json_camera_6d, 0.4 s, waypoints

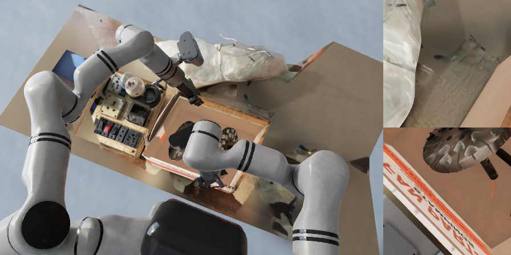R 62 160 806, 12 41 90, 88 -46 9, 24. L 23 -93 875, 48 33 81, 25 83 -50, 20. Camera 973, 0 -27 -96
{"right": {"position": [0.062, 0.160, 0.806], "rotation": [-0.451, -0.787, 0.421, 0.884, -0.458, 0.092], "gripper": 0.024}, "left": {"position": [0.023, -0.093, 0.875], "rotation": [0.837, -0.446, -0.318, 0.255, 0.831, -0.495], "gripper": 0.020}}

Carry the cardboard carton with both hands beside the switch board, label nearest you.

{"right": {"position": [0.063, 0.158, 0.797], "rotation": [-0.447, -0.787, 0.426, 0.886, -0.456, 0.087], "gripper": 0.064}, "left": {"position": [0.032, -0.097, 0.863], "rotation": [0.825, -0.459, -0.330, 0.260, 0.827, -0.498], "gripper": 0.064}}
